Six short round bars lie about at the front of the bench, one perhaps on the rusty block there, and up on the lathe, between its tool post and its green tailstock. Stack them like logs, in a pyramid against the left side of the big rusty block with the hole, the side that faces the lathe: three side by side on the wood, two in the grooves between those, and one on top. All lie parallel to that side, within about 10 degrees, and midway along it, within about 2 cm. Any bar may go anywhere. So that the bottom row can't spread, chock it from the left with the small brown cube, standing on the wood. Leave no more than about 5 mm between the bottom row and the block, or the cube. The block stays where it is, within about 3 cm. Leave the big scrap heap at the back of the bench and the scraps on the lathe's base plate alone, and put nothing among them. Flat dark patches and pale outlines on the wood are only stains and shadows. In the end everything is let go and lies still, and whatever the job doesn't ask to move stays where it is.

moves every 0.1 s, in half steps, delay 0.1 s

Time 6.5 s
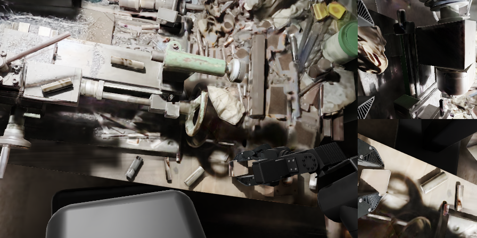C575 R580709255463593493479499598042e628621180 L393658270529559576594499465108e406654158

R498496502
R498496502
R498496502
R498496502
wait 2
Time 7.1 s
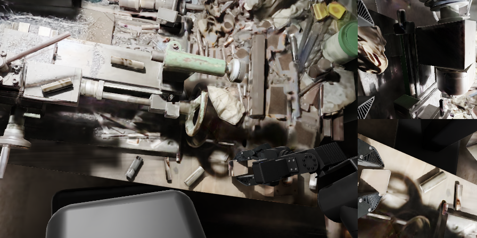C575 R580709255463593493479499598042e628621180 L393658270529559576594499465108e406654158

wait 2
R488502503500502500490
R476502504500504500490
R468502504498506500490
R468504504
R478502502
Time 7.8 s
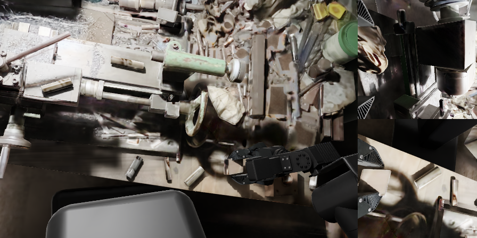C575 R575709256463593494482500598042e629622181 L393658270529559576594499465108e406654158

R478502502500502500490
R474504504500506500490
R468502502500504500490
R468502502500504500490
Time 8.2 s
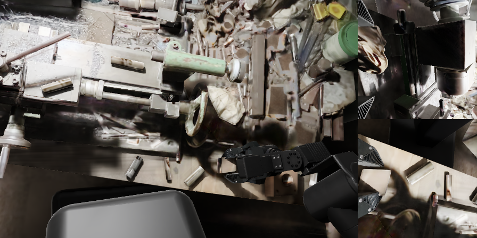C575 R571710257463593495485500599042e629622184 L393658270529559576594499465108e406654158

R478502502
R486512499
R490524499
R494522496
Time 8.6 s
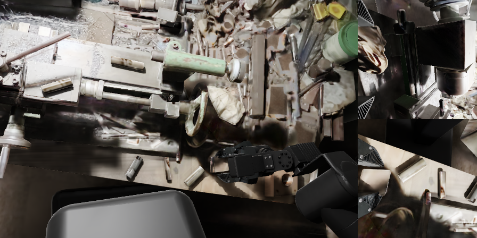C575 R566712257462593496487499599042e630623187 L393658270529559576594499465108e406654158

R496516498
R498512500
R500508500500500500514
R500504500500500500512
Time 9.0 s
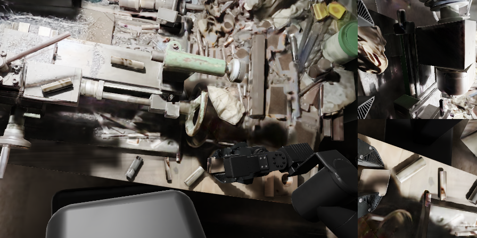C575 R566714257462592495486499599042e631623188 L393658270529559576594499465108e406654158

R500502500500500500510
R502504500
R502504498
R502504498
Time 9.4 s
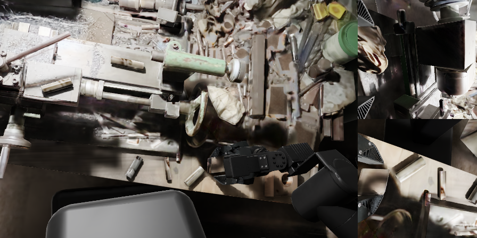C575 R565714257462592495486499599052e631623188 L393658270529559576594499465108e406654158

hold
R510482501
R518462503
R531428506502500500481
R539406507502500500481
R543394515504502498485
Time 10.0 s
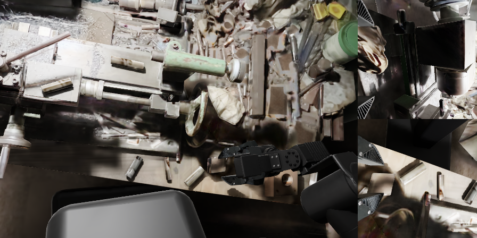C575 R570704256462592494485501599043e629623183 L393658270529559576594499465108e406654158

R542394519504502498495
R509398533506494500500
R480404550510486499500
R456410555512474499500
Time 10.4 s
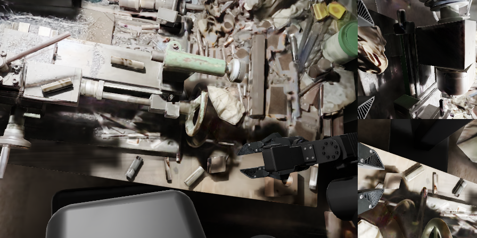C575 R574684260462592494484500599034e628623182 L393658270529559576594499465108e406654158

R448414558512468497500
R444418558512466497500e529458620
R442420558512466499500
R442424558512468499500
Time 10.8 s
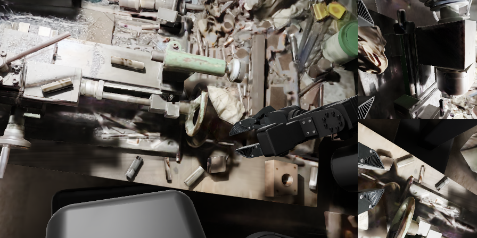C575 R563667270464593492463494593034e634618203 L393658270529559576594499465108e406654158

R440424561512468499500
R438424559512466499500
R436424559512466499500
R436424559512468499500
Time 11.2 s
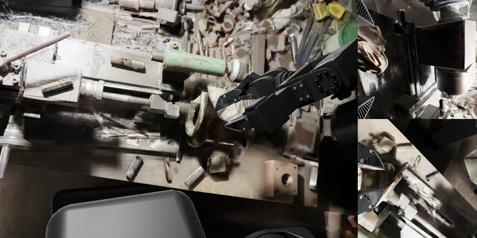C575 R549651283466594490440487579034e632605228 L393658270529559576594499465108e406654158

R436424559512468499500
R438424557510466499500
R438424555510466499500
R462454535506482500500
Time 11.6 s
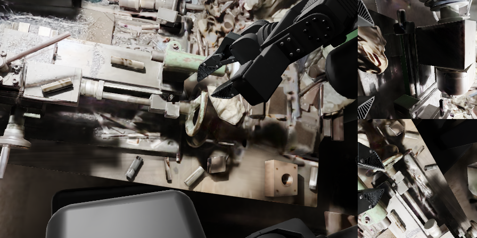C575 R538638293469594489425482564034e625596243 L393658270529559576594499465108e406654158

R487484511
hold
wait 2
R490498501498502502500e496496504
R464498505492508507500e485488517
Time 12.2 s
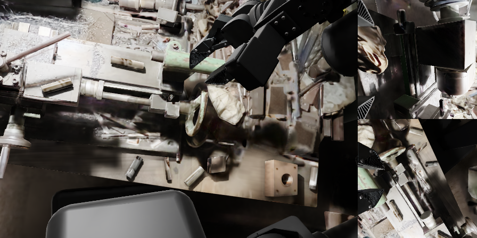C575 R534634296469594489422481560034e621592249 L393658270529559576594499465108e406654158

R433498511483516511500e470478532
R409504519475524514500e453470546
R396512530471534512500e440462555
R393528538468544504500e426456558
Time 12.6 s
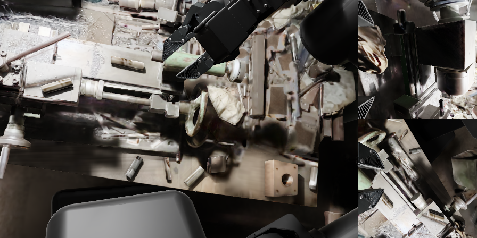C575 R516634299456588481436485576034e612586257 L393658270529559576594499465108e406654158

R401546543469550494500e414452557
R421564544475554484500e406452551
R447580544480556475500e401454541
R475588538486554467500e398456534
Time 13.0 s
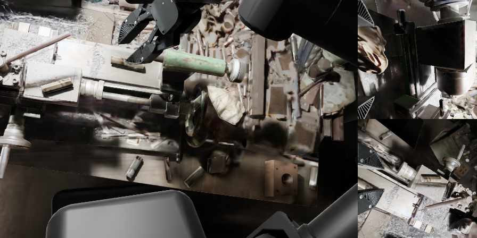C575 R501644307454587481466503594034e597579266 L393658270529559576594499465108e406654158

R502588530489550461500e402462525
R521576518495542460500e409470517
R531560512499532462500e423476510
R531542508500522470500e440484506
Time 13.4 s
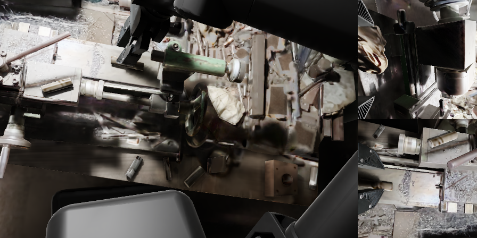C575 R501660312472595487501514599034e579572271 L393658270529559576594499465108e406654158

R520524504501514482500e464492503
R510510503501506492500e486496501
hold
hold
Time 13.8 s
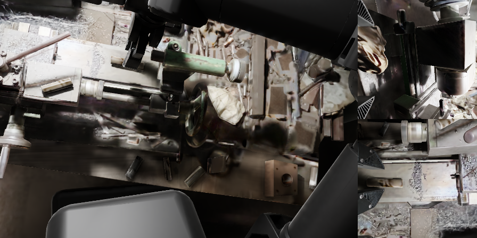C575 R505664312482598489511513599034e572570272 L393658270529559576594499465108e406654158

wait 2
R500512502
R498524500
R496532494498502500500
R495528492
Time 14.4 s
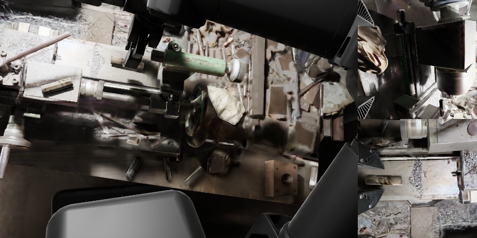C575 R504667313483598490512512599034e572571273 L393658270529559576594499465108e406654158

R496528494
R494530494
R495526492
R495518492
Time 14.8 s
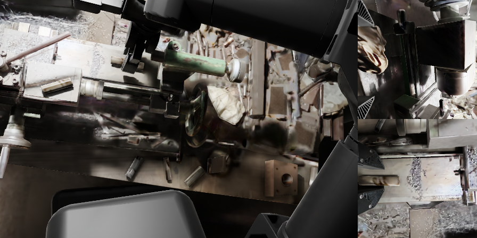C575 R504672312483598490512513598034e571574274 L393658270529559576594499465108e406654158

R496514496
R498508496500500500466e505514508
R500504498500500500466e504512506
R496500498498500502476
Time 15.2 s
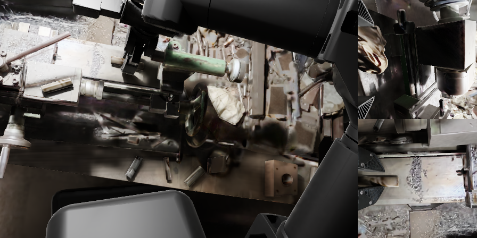C575 R504674312483598490512512598021e571575275 L393658270529559576594499465108e406654158

R496500498498500502483
R498500498500500500483
R498500498500498500483
R498478500
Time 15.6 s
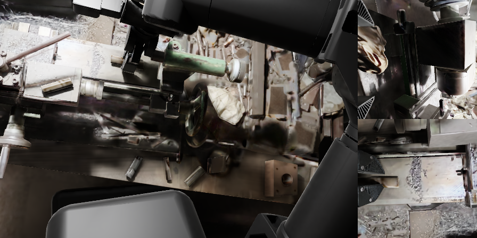C575 R503674312483598489512513598018e572576275 L393658270529559576594499465108e406654158

R498458504
R501422516
R499400518
R498388522
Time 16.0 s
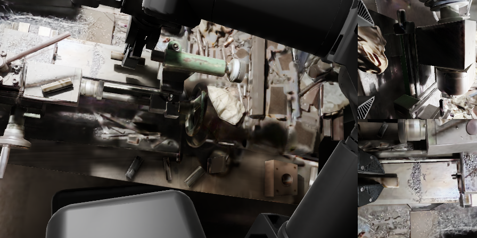C575 R504665312483598487512515598018e571571273 L393658270529559576594499465108e406654158

R499390520
R519394517504496502490
R537400515504490500490
R561412512504480500490
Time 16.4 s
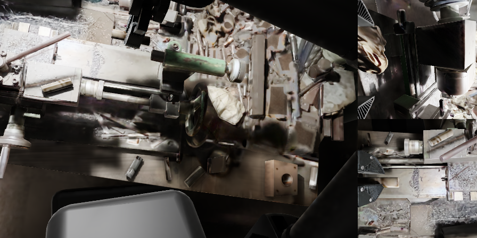C575 R506644314483598487508514599018e571563267 L393658270529559576594499465108e406654158

R573420507504472500490
R583426504504470500490
R583428504504470500490
R550456504504484502490
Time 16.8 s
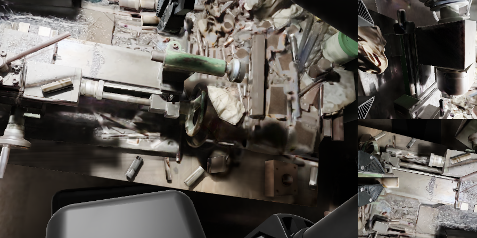C575 R522627315487598486484512598018e581559259 L393658270529559576594499465108e406654158

R518484505
hold
hold
hold
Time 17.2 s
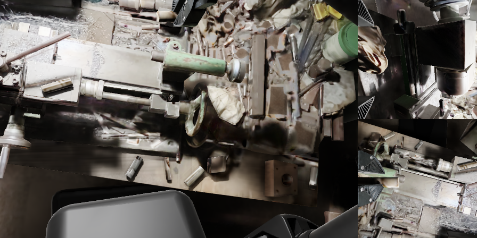C575 R524625316486598487483511598018e585558257 L393658270529559576594499465108e406654158

R508502499502496498490e502498498
R526512496505488490490e511496489
R553524488511476481490e524492476
R574536474512462475490e537490463
R589546459510452471490e547490452
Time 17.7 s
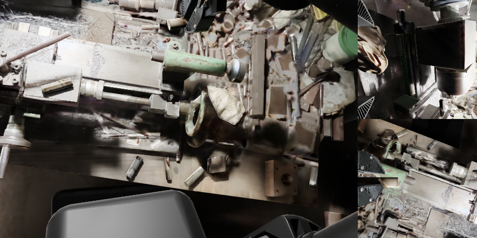C575 R533629314499600492467507594018e589557253 L393658270529559576594499465108e406654158

R594558441506444469490e552492446
R595564423502438470490e556496442
R589568407496436472490e556502440
R578568396492438477490e552506444
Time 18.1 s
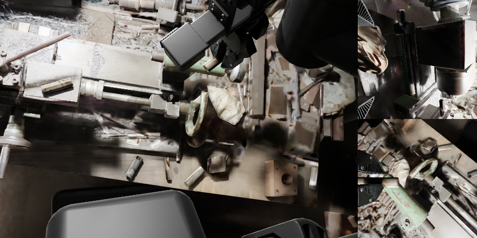C575 R549640302520598498436514576018e598556244 L393658270529559576594499465108e406654158

R564562395489440481490e546510448
R549552402487448485490e539512457
R536540423489460489490e530510470
R521526452494476494490e519508481
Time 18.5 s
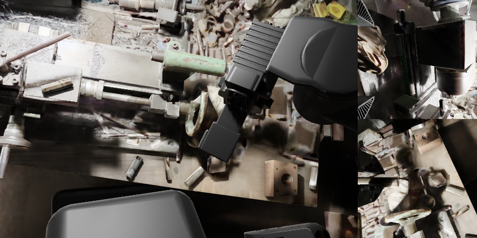C575 R561652282533594502415529543018e606558235 L393658270529559576594499465108e406654158

R509510481498490498490e507504491
R502502496
hold
hold
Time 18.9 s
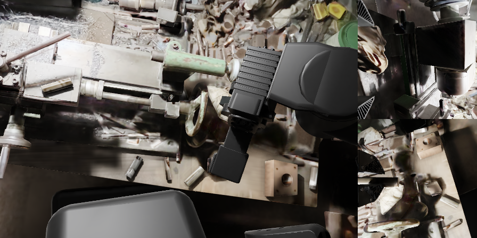C575 R563654278534594502412531536018e608559233 L393658270529559576594499465108e406654158

hold
R504506504e500500500
R511522513502500502490e500500502
R521548518504498504490e500502506
R534570520502496504490e501504510
R545588513500492504490e499506512
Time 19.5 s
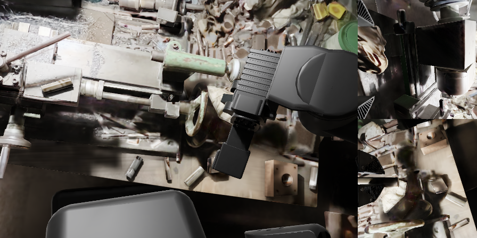C575 R566662282531595507410527535018e609559234 L393658270529559576594499465108e406654158

R554602504498490506490e499506512
R561610485495488508490e501506512
R567612463491486509490e501506512
R570610439487486509490e503506510
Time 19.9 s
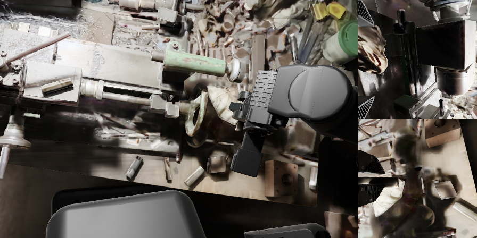C575 R575680283525596510406521527018e609560236 L393658270529559576594499465108e406654158

R566600417483486511490e503506508
R561588399481486513490e502504504
R554572390479488514490e502504504
R546556386477492514490e500502502
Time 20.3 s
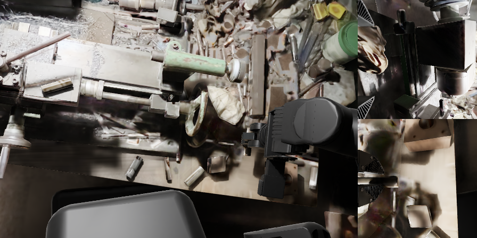C575 R587701266512599501401512512018e609562237 L393658270529559576594499465108e406654158

R536538397479494512490e500502502
R526524418484496507490e500500500
R516512447490498505490e500500500
R506506475e500500500
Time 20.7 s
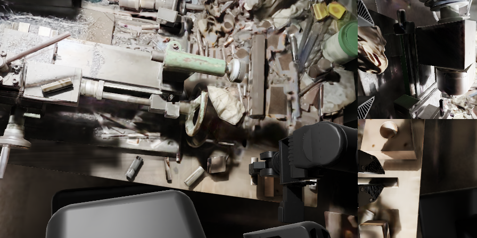C575 R592707250506599491400506507018e610562237 L393658270529559576594499465108e406654158

R503502492
hold
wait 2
R504512498
R506524496
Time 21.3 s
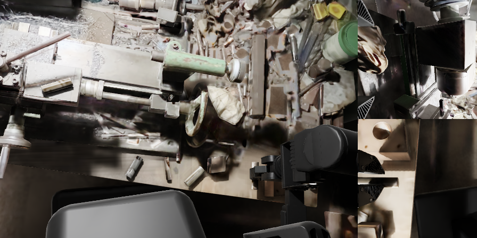C575 R592707249506599491400506507018e610562237 L393658270529559576594499465108e406654158

R508530493
R507528491
R510528493
R510528495
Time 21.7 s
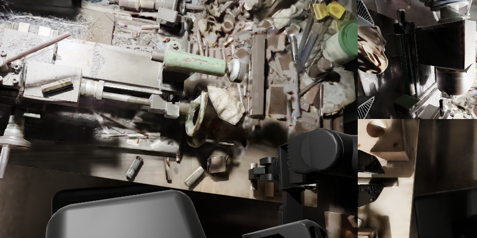C575 R594713249506599491400506507018e613567239 L393658270529559576594499465108e406654158

R508520497
R506512498
R504510500
R502506500500500500514
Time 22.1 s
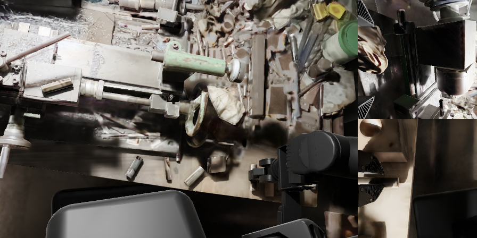C575 R595716248506599491400506507018e615570241 L393658270529559576594499465108e406654158

R500502500500500500508
R500500502500500500506
hold
hold
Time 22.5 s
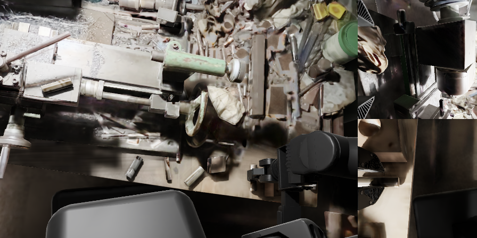C575 R596717248506599491400506507025e614570241 L393658270529559576594499465108e406654158

hold
R498480502
R498458504
R485436509500504502511
R471428508498508502510
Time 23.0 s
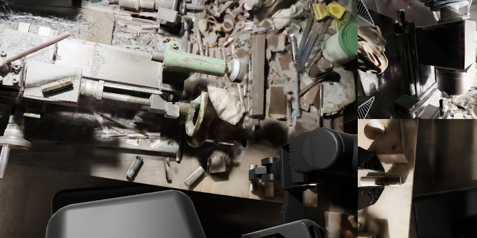C575 R594711248505599489400506508026e612566239 L393658270529559576594499465108e406654158

R453430512494516506508
R441438512491524513500
R465464513495514508500
R493488511
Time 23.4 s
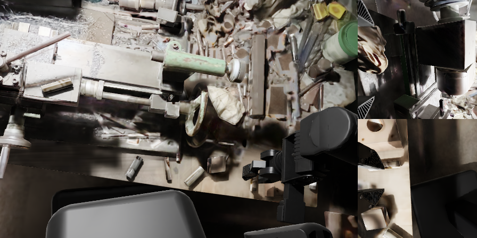C575 R585699249497599484402501520034e606557235 L393658270529559576594499465108e406654158

R500498504
hold
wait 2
R490498505e494498504
R465494515500504502500e479492518
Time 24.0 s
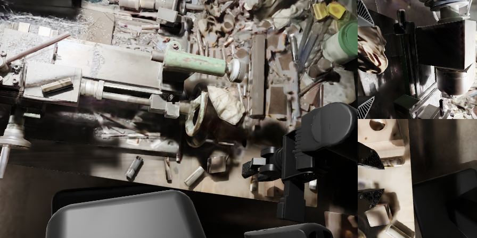C575 R584698250497599484402500521034e604556236 L393658270529559576594499465108e406654158

R434492523500506504500e459486537
R404492525500506506500e440484553
R385496515496504506500e428488561
R375502497492504507500e421494566
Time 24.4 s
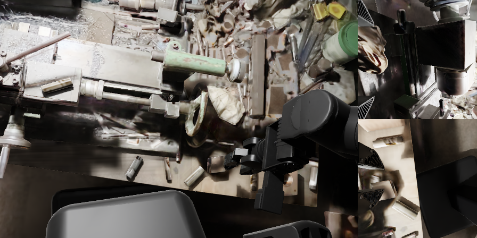C575 R569696255492598484404497527034e596554242 L393658270529559576594499465108e406654158

R380508481490504507500e419500564
R395512468490502503500e426506556
R419512464490500501500e441510544
R450508470492498501500e462508527
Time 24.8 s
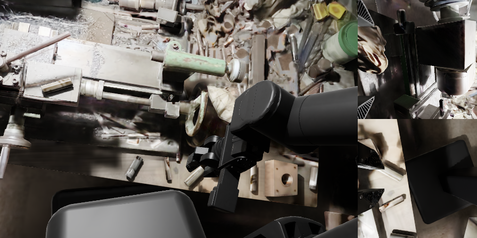C575 R546697252488597479405495532034e582554253 L393658270529559576594499465108e406654158

R481504485e483504511
R496502494
hold
hold
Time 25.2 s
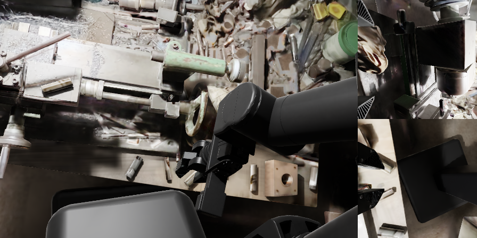C575 R542698249488597477405495531034e577555257 L393658270529559576594499465108e406654158

hold
R484506507500504502500e501508510
R444518524498510504500e501530534
R397528540495520508500e498558560
R364528538489526513500e499576570
R367520524487526513500e499576562
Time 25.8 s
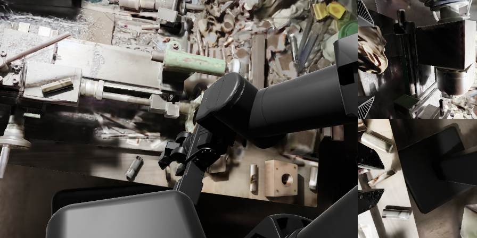C575 R528702255482596476409493542034e577562264 L393658270529559576594499465108e406654158

R405512511489518511500e501556542
R456504501494506504500e501528518
R490502499
hold
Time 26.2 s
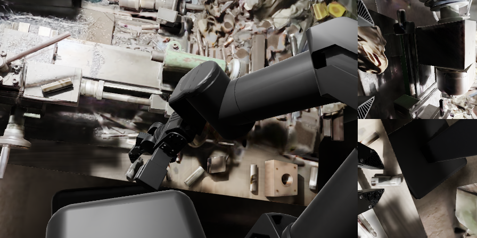C575 R513704257475593473415491551034e577571271 L393658270529559576594499465108e406654158

hold
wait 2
R498510496
R495522492500498500500
R495528490500496500500
